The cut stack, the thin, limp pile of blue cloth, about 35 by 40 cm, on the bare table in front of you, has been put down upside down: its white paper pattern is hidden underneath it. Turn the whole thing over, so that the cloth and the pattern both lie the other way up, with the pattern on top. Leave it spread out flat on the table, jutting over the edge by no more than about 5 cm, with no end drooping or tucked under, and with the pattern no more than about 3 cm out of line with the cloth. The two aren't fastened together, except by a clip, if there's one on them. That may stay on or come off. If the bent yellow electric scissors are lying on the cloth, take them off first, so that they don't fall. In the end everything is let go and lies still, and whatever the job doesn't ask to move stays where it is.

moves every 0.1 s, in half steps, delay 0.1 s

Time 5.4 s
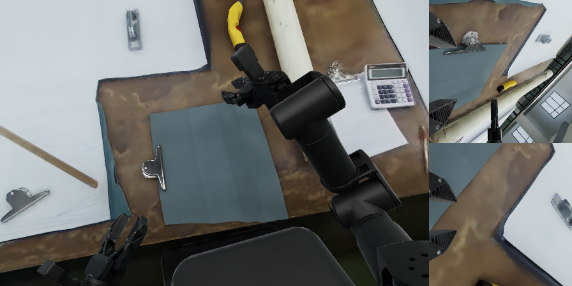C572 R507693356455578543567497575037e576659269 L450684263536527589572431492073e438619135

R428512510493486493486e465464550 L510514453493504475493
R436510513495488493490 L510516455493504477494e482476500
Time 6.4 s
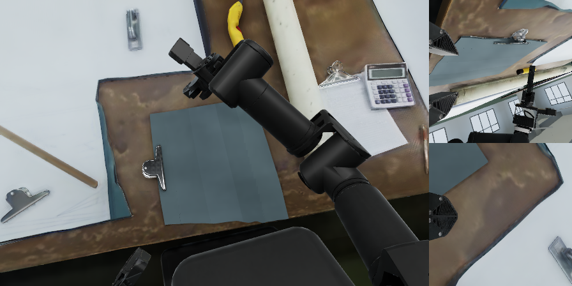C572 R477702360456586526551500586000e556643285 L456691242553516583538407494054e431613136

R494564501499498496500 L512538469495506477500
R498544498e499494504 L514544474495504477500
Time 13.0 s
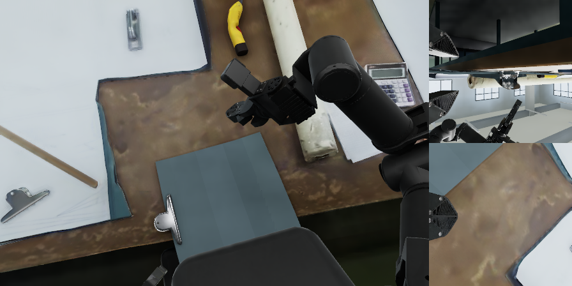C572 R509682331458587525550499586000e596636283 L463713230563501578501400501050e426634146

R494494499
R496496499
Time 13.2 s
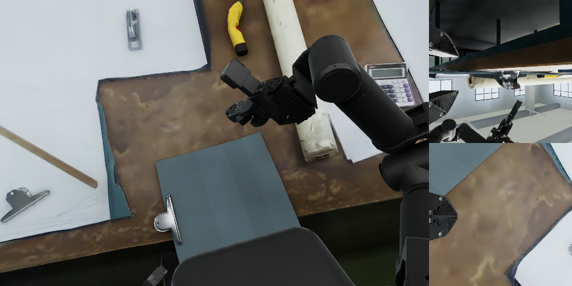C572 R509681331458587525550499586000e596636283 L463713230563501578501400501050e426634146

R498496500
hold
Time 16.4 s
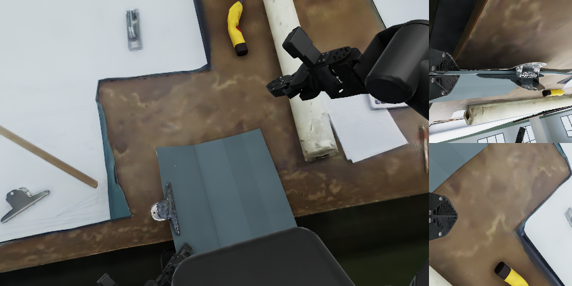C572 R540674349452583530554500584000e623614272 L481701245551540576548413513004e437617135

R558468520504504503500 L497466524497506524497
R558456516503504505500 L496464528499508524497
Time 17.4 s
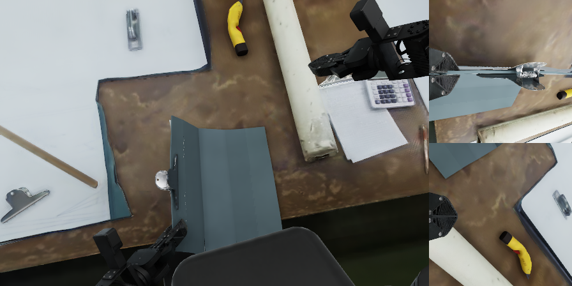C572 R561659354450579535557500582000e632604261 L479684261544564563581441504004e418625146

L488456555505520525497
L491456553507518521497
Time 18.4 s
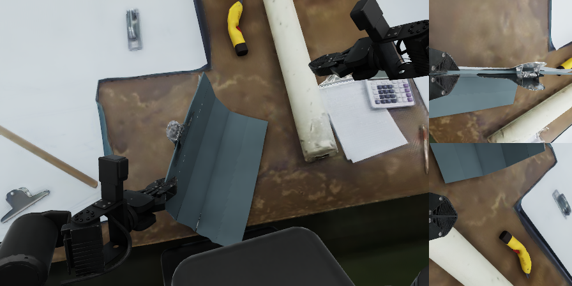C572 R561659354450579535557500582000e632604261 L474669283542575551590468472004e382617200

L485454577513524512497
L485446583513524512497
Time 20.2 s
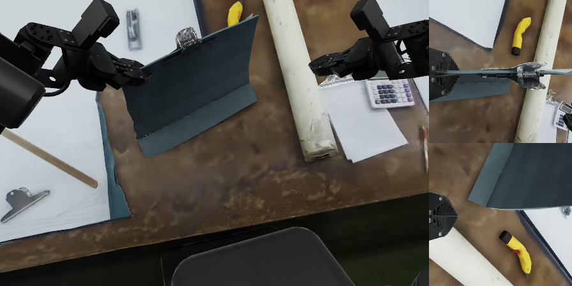C572 R561659354450579535557500582000e632604261 L461643339553578533547505412004e393605249

L482472570511522506497
L482472570510520503497
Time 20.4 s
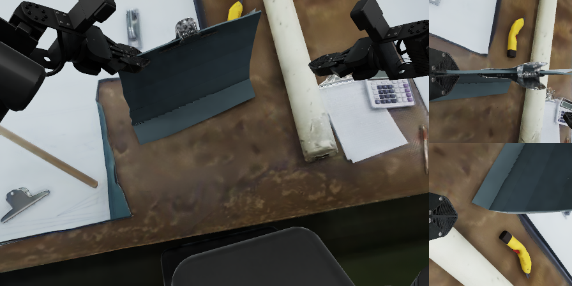C572 R561659354450579535557500582000e632604261 L459641346554578531540509409004e395603252

L482470570510518503497
L481472568510516503497
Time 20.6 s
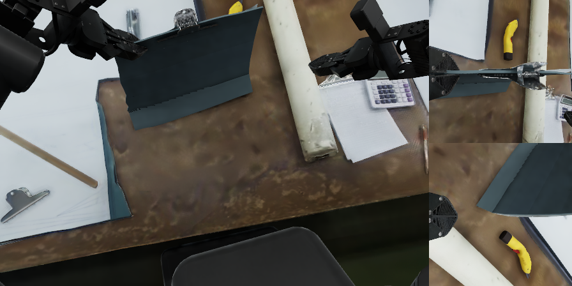C572 R561659354450579535557500582000e632604261 L457638355556578529531513406004e399601257

L488478545506510503497
L489482537504508501497
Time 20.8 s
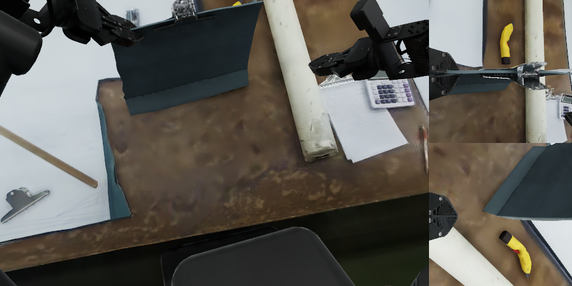C572 R561659354450579535557500582000e632604261 L455637360556578528527515405004e402600260

L491480537506508501497
L491480537506506501497
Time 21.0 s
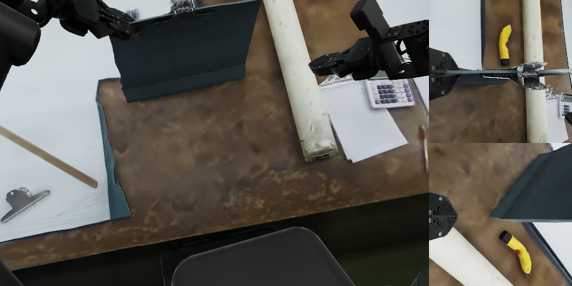C572 R561659354450579535557500582000e632604261 L455636362556578527524516404004e404599262

L492482527504506501497
L495486524504506501497
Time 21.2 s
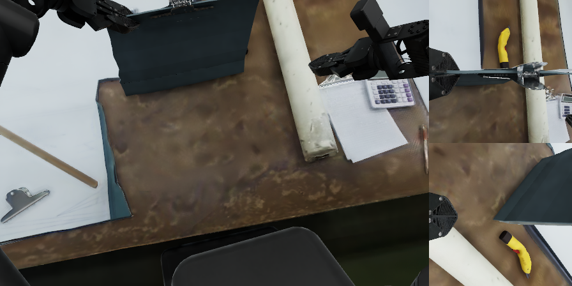C572 R561659354450579535557500582000e632604261 L454634366557578527521518404004e408598265

L495488520
L498488516504502499497
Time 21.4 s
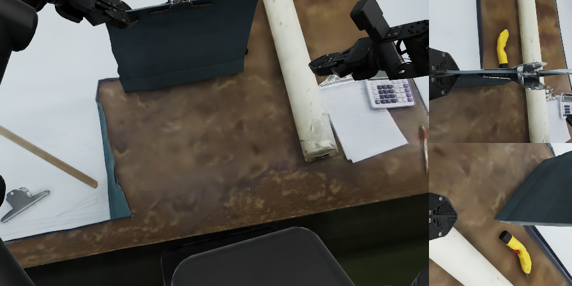C572 R561659354450579535557500582000e632604261 L453634368557578527520519404004e409598266

L498488516504504499497
L496488516
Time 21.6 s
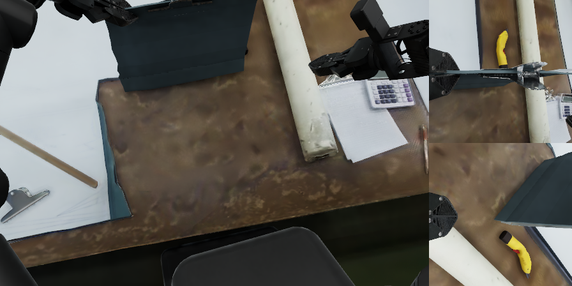C572 R561659354450579535557500582000e632604261 L452633369557577527519520404004e411598267

L498486516502504500497
L499488510
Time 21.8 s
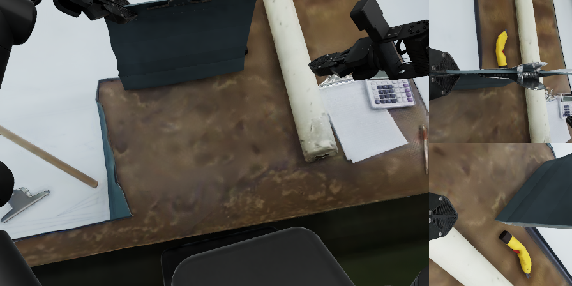C572 R561659354450579535557500582000e632604261 L452633370558577527518520404004e413597269

L501490506
L500494502
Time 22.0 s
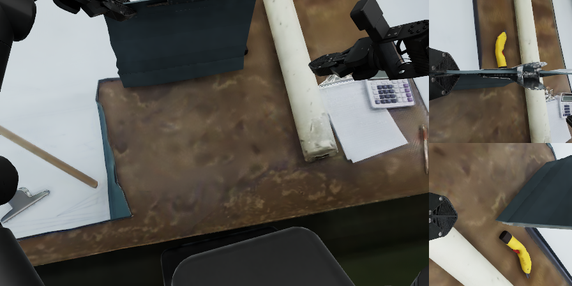C572 R561659354450579535557500582000e632604261 L452632371558577527517520404004e414597269

L502494500
L502494500
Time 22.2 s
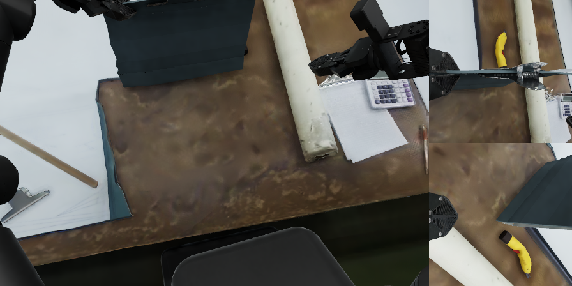C572 R561659354450579535557500582000e632604261 L452632371558577527517520404004e414597269

L502494500
L500494500
L500496500
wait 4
L506506473506500501497
L510516445512500502497
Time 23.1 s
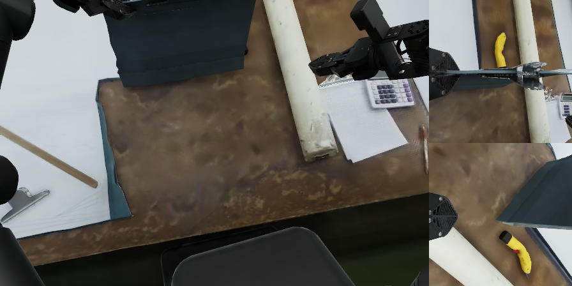C572 R561659354450579535557500582000e632604261 L452631370558577528517522404004e412597268

L510526427512500502497
L511522451506502503497
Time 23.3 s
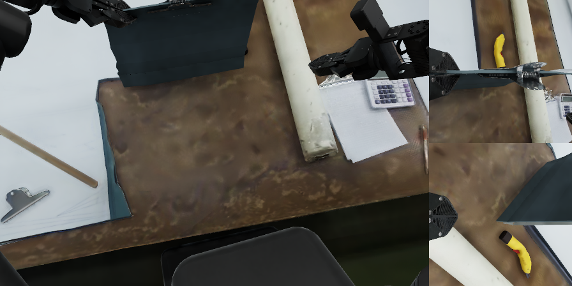C572 R561659354450579535557500582000e632604261 L453632365557576532518526405004e404599262

L515518452508502503497
L514518441512500502497
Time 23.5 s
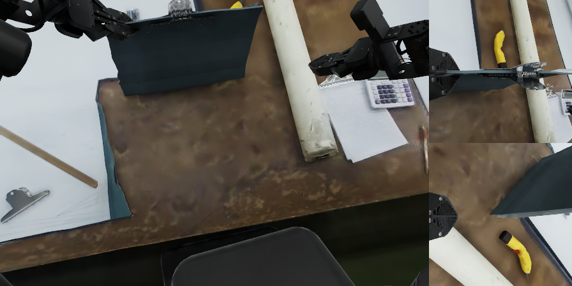C572 R561659354450579535557500582000e632604261 L455634359556575535517530406004e398602255

L510524427512500502497
L508518453508500503497
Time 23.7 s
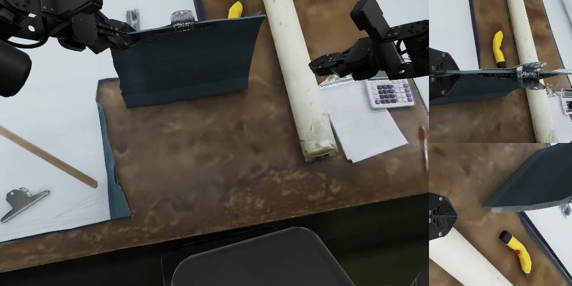C572 R561659354450579535557500582000e632604261 L455636352556574538517535408004e393603249

L508520453508502503497
L510526443512500502497
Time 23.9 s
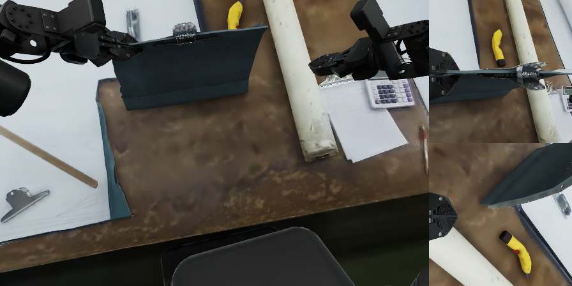C572 R561659354450579535557500582000e632604261 L456636349556573540516537409004e391604245

L510532429512500502497e465524429
L508524453506500503497e482520457
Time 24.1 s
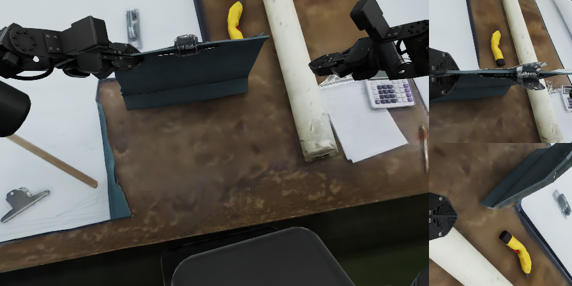C572 R561659354450579535557500582000e632604261 L457639341555571544516542411004e387605238

L510526457508500501497
L509530449514500502497
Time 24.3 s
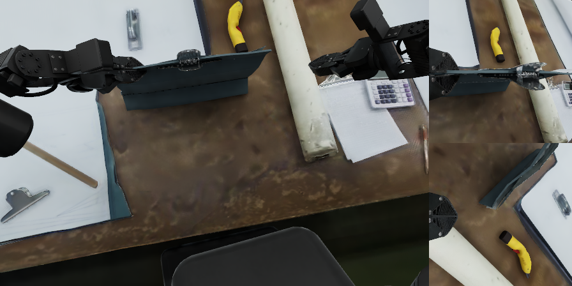C572 R561659354450579535557500582000e632604261 L458640338554570547516546413004e385607232

L512538429514502504497
L508528453506500503497
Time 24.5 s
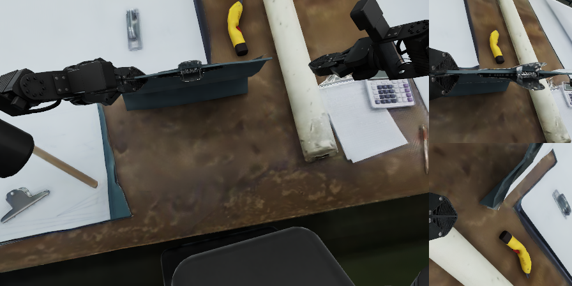C572 R561659354450579535557500582000e632604261 L459643331554568550515551415004e383607227

L508532457506500501497
L509538451514500502497
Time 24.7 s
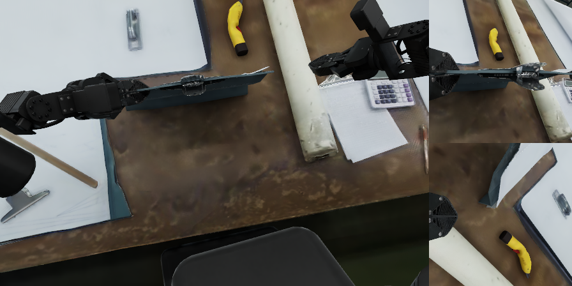C572 R561659354450579535557500582000e632604261 L460645328554567551515552416004e382606222

L511550433514500504497
L508538453
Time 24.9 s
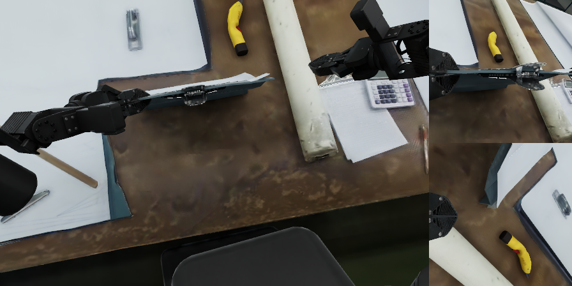C572 R561659354450579535557500582000e632604261 L461649322553564557515558420004e381606215

L508536455506502501497
L509540451514500502497
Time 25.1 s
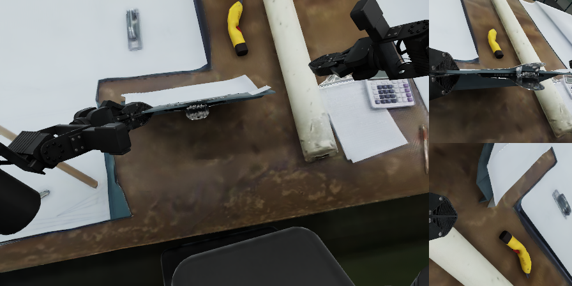C572 R561659354450579535557500582000e632604261 L461651319552563557515560421004e380605211

L513556433512500504497
L510540453
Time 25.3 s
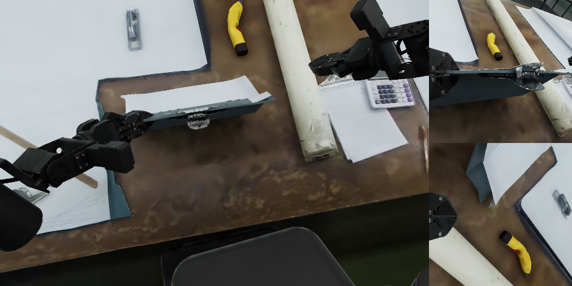C572 R561659354450579535557500582000e632604261 L462655313551559562514566426004e380603205

L510538457506502501497
L510542455516500502497
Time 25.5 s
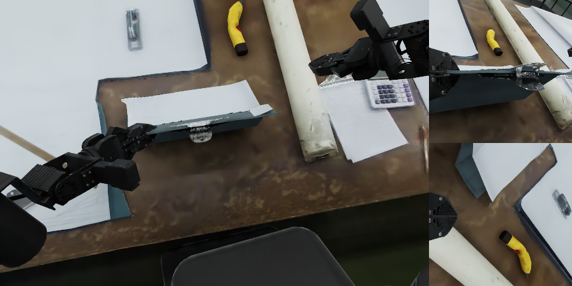C572 R561659354450579535557500582000e632604261 L462657310551557564513568428004e380602201

L513560435514500502497
L510542453
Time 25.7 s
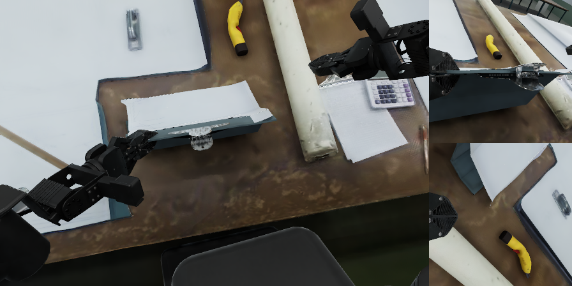C572 R561659354450579535557500582000e632604261 L463662305550554568512573433004e380601198

L510542453504500501497
L510544453514500502497
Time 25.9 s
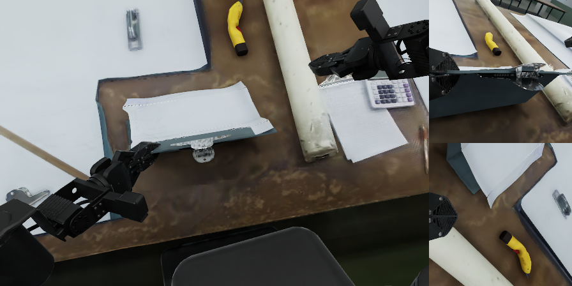C572 R561659354450579535557500582000e632604261 L464664302550553569512574434004e381601196

L515562435512502502497
L512544453
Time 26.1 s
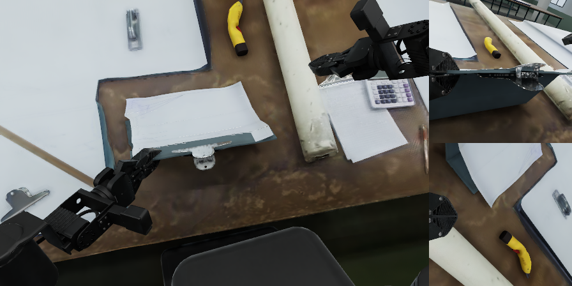C572 R561659354450579535557500582000e632604261 L465670297549548573510580440004e381600194

L512544453506500499497
L511548451516500500496
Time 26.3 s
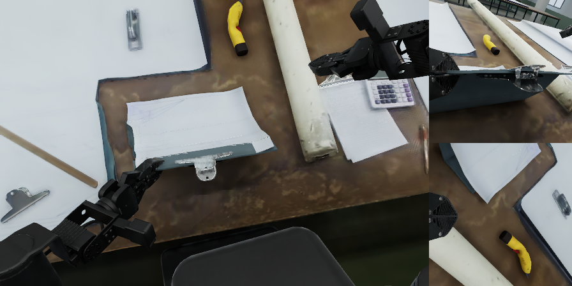C572 R561659354450579535557500582000e632604261 L465672294549547573510581442004e381601194

L513566435512500502497
L508548455
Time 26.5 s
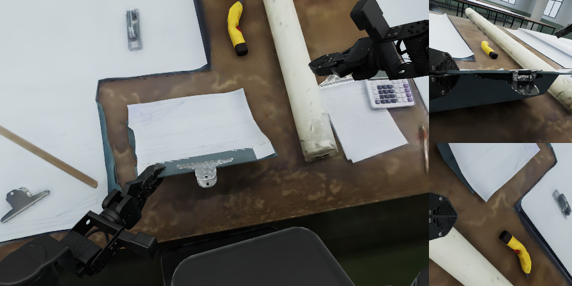C572 R561659354450579535557500582000e632604261 L466676290549541577509585448004e381602193

L508546457506500501497
L508548455518500502497
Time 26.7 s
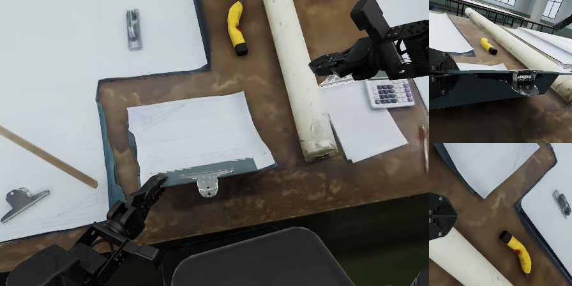C572 R561659354450579535557500582000e632604261 L467680286549540578509586450004e381604194

L513568437514500502497
L510546455506500501497
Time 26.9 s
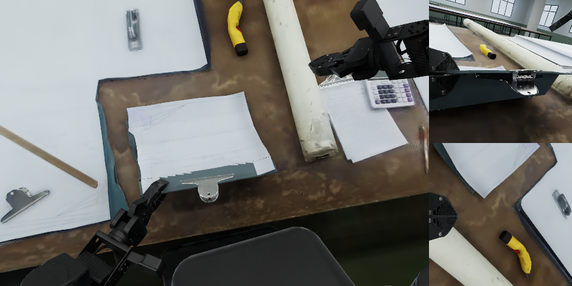C572 R561659354450579535557500582000e632604261 L468686281548533581508591459004e381608195

L510544457508500501497
L510546455520500503497
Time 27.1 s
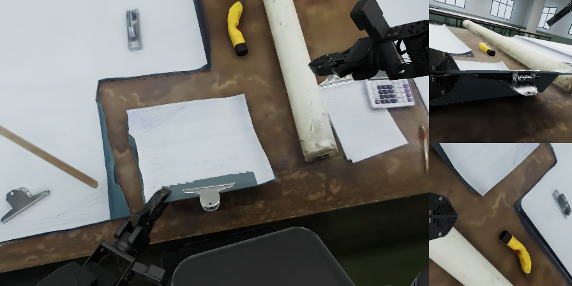C572 R561659354450579535557500582000e632604261 L468688278548530583507592463004e382613196

L512564439518500502497
L510544455508500501497
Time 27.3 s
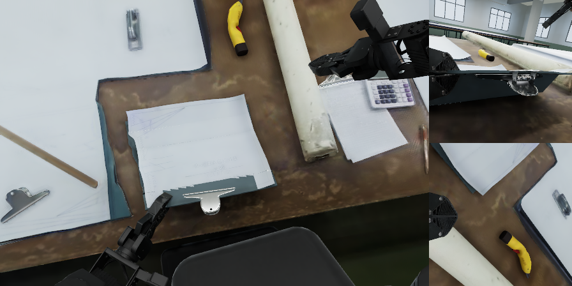C572 R561659354450579535557500582000e632604261 L469694274547524585506595470004e383618197

L511536461508502501497e514536490
L509528467514502502497e516540488
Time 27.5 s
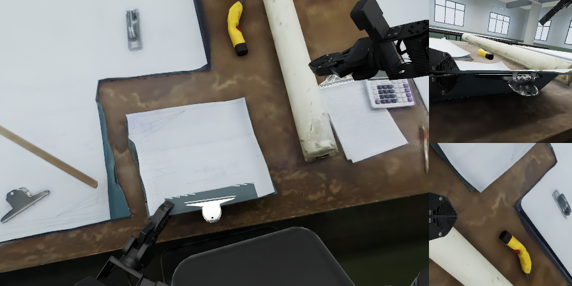C572 R561659354450579535557500582000e632604261 L469697271548521585505596473004e384622197

L509536461510500501497
L506530469508500501497
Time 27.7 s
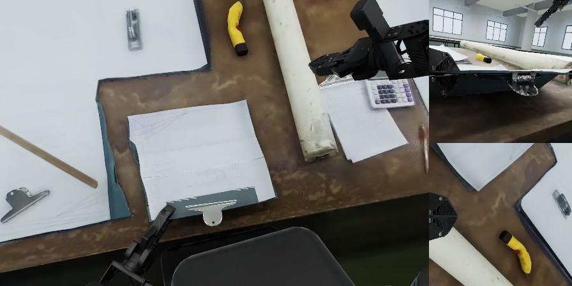C572 R561659354450579535557500582000e632604261 L470700268547518586505597477004e385626196

L505524475506500501496
L505518476506500503496
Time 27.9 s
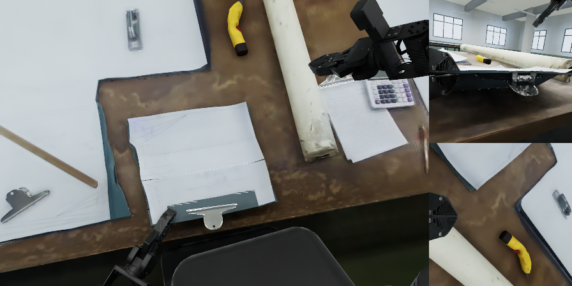C572 R561659354450579535557500582000e632604261 L470702266547516587504598480004e386628196

L507514479
L507516481504502501497
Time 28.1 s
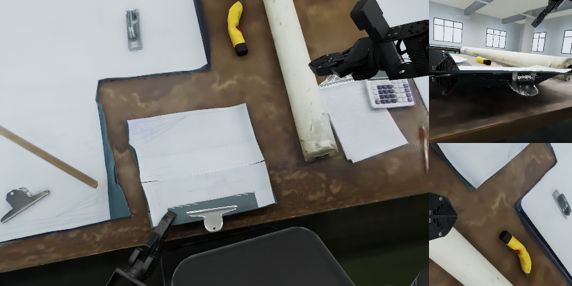C572 R561659354450579535557500582000e632604261 L470703265547514587503598482004e387630196

L504512484
L504512486504500501514
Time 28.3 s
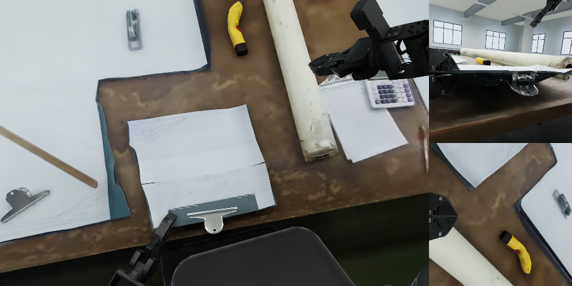C572 R561659354450579535557500582000e632604261 L470704264547513587503599483004e388631196

L506514487506500501505
L506514489
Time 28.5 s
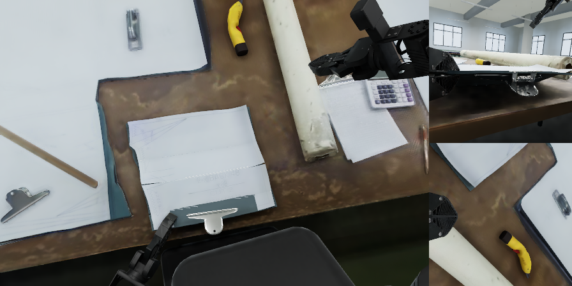C572 R561659354450579535557500582000e632604261 L471705264547511588503599486010e389633196

L503508490
L503502492
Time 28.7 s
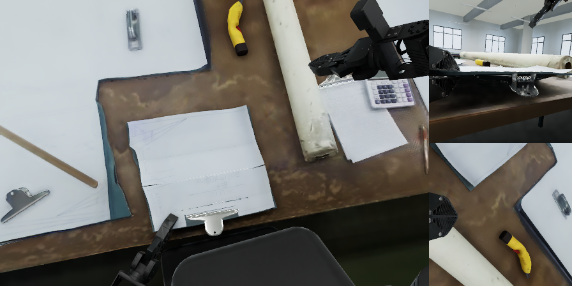C572 R561659354450579535557500582000e632604261 L471706264547511588503599486009e389634196

L503502492
L503502492
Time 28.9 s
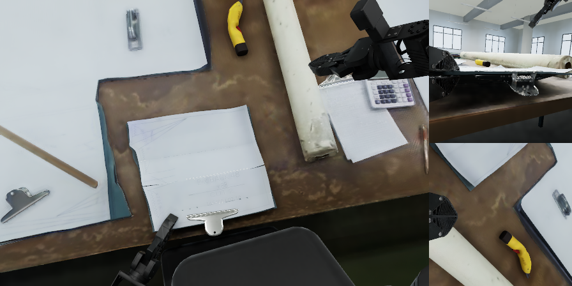C572 R561659354450579535557500582000e632604261 L471706263547511588503599486008e389634196

L503502494
L503500496
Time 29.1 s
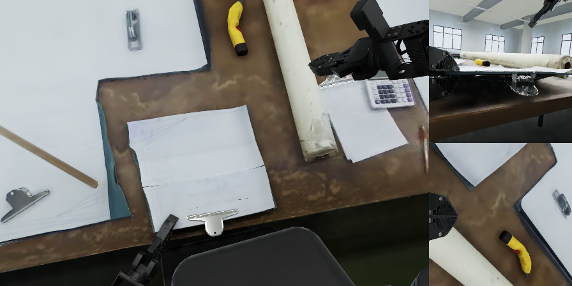C572 R561659354450579535557500582000e632604261 L471706263547511588503599486008e389634196

hold
hold
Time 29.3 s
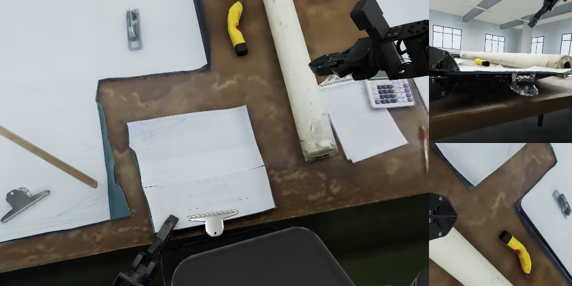C572 R561659354450579535557500582000e632604261 L471706263547511588503599486008e389634196

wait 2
L500500500500500500513
L500500500500500500513
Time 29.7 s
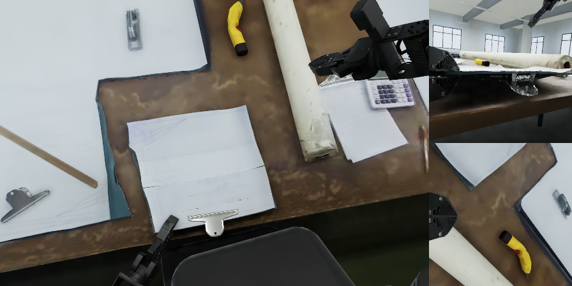C572 R561659354450579535557500582000e632604261 L471706263547511588503599486010e389634196

L500500500500500500510
hold
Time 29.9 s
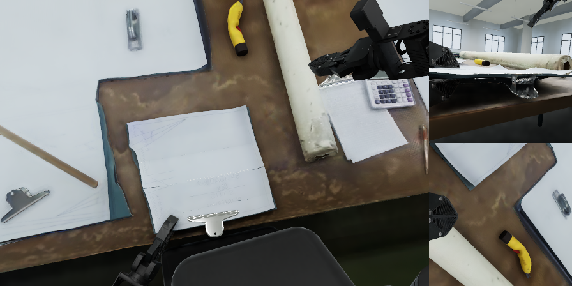C572 R561659354450579535557500582000e632604261 L471706263547511588503599486020e389634196

hold
hold
